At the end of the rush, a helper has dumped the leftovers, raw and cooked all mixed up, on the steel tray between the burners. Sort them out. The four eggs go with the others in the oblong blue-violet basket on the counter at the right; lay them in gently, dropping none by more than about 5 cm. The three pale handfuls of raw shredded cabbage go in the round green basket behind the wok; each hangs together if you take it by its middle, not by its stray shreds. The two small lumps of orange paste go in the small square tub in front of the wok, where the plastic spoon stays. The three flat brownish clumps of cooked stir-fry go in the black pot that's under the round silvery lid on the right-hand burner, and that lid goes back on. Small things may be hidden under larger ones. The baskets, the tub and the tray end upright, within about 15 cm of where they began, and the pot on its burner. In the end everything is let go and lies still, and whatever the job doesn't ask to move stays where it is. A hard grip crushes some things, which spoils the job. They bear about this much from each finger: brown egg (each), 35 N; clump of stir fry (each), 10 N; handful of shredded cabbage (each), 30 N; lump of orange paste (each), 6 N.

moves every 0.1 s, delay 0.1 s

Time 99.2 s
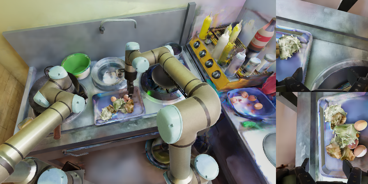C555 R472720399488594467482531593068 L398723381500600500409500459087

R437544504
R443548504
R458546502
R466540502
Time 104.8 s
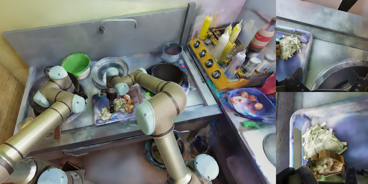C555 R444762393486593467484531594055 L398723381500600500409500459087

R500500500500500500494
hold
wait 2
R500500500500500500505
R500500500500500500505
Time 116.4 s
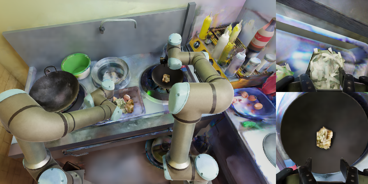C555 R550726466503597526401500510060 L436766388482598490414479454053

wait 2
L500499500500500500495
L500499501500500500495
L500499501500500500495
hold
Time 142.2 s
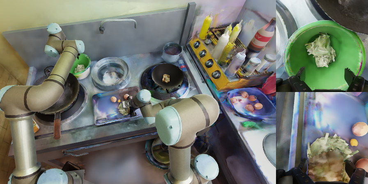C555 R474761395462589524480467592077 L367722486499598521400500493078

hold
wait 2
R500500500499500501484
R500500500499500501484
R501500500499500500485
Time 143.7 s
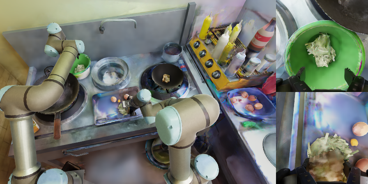C555 R474761395462590523480468593066 L367722486499598521400500493078

R500501500500500500493
R500501500500500500494
hold
hold
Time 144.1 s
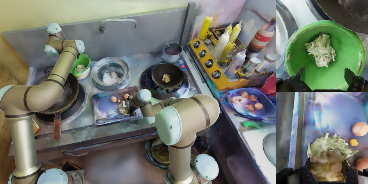C555 R474761395462590523480468593059 L367722486499598521400500493078

hold
R500500500500500500506
R500500500500500500506
R500500500500500500505
hold
R500500500500500500494
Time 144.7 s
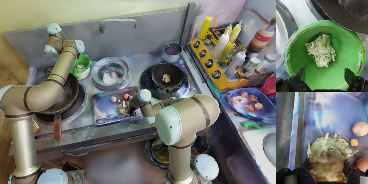C555 R474761395462590523480468593065 L367722486499598521400500493078

R500500500500500500494
R500500500500500500494
hold
hold
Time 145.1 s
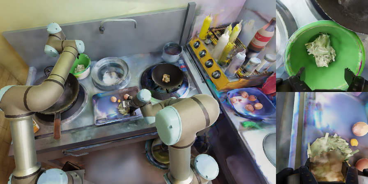C555 R474761395462590523480468593058 L367722486499598521400500493078

hold
R500495500
R500490500
R500490500
R500494501
R500498501
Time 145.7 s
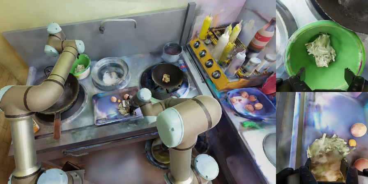C555 R474759395462590523480468593058 L367722486499598521400500493078

hold
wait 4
R500500500500500500507
R500501500500500500507
R499505500500500500507
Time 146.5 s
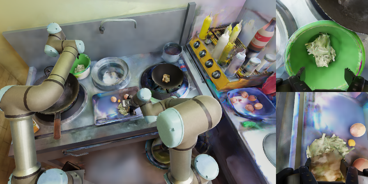C555 R474759395462590523480468593065 L367722486499598521400500493078

R499510500
R500510499500500500492
R501506498500500500492
R501502498500500500493
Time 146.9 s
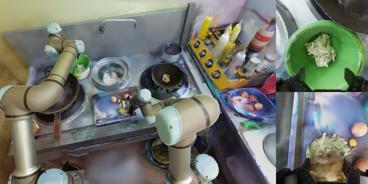C555 R474761395462589524480467592058 L367722486499598521400500493078

R500502499
hold
R500502499
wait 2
R501496499
R501491499
R501491500
R500495501
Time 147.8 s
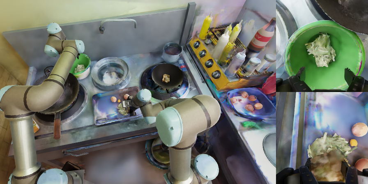C555 R474760394462590523480468593058 L367722486499598521400500493078

R500498502
R499498502
R500498502
R500498502
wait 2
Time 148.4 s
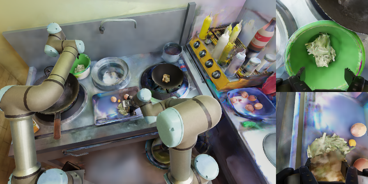C555 R474759395462589523480467593058 L367722486499598521400500493078

hold
R500493500
R500487500
R500482500
R500482500
R500489500
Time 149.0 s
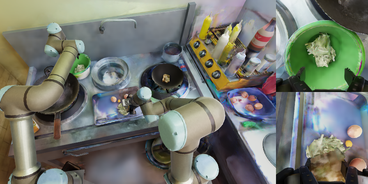C555 R474754395462589524480467592058 L367722486499598521400500493078

R500495500
hold
hold
R500495500 L504500497500500500510
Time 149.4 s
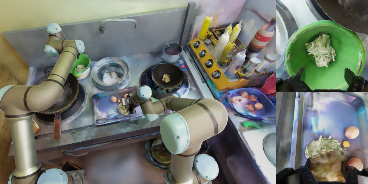C555 R474752395462589524480467592058 L367722486499598521400500493078

R500490500 L507500493500500500510
R500475500 L517500483499500500510
R500465500500499499500 L524501476
R507452506502495496500 L536501464
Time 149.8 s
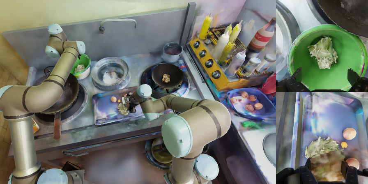C555 R474745395462590523480468592058 L372721481499598520400500493088

R514448511503491494500 L543501457499499500500
R531452523505486491500 L550500449498498500500
R543461531505483489500 L552499448497497499500
R556477540506478486500 L553500446496496499500
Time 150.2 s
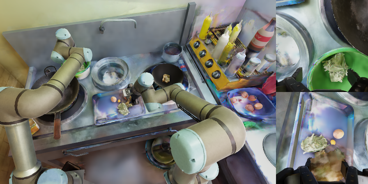C555 R483728402468592523463466586058 L390721465499598518400500491088

R560486543506475484500 L553500447496496499500
R564496545506471482500 L554501446496495499500
R564499546505470481500 L554501446496495499500
R564502546504469481500 L554501446495495499500
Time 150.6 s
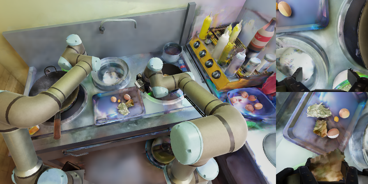C555 R505725418480596521430471565058 L410721446499599513401501485088

R564502546503469482500 L554501446495496500500
R564503545502470483500 L553502446495496500500
R564504546500472484500 L554502446495495500500
R562512544499476486500 L553507446495495499500
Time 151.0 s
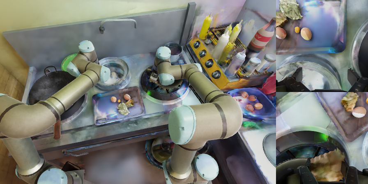C555 R527725436494598520406487532058 L430721427499600507402501480088

R560520543499480488500 L553511446495496499500
R550536535499486492500 L551520447496497500500
R540547530499490494500 L550525449497497500500
R523557517499495497500 L545535454498497500500
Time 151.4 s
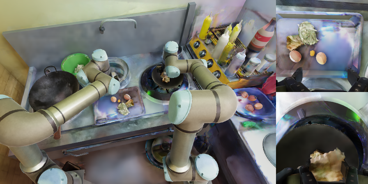C555 R546735450501598519401499512058 L449727409500600502403500475088

R514561509 L541539459498497500500
R504553501 L532538468
R502544500 L525534474
R500528499 L515524484
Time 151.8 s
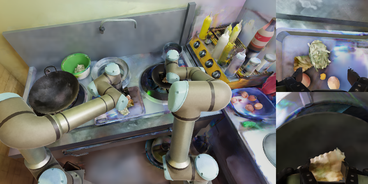C555 R549754453502598519401500510058 L463739397500600501404500473088

R500521499 L510517489
R500510499 L504509495
R500506498 L501505497
R500503498 L499503500
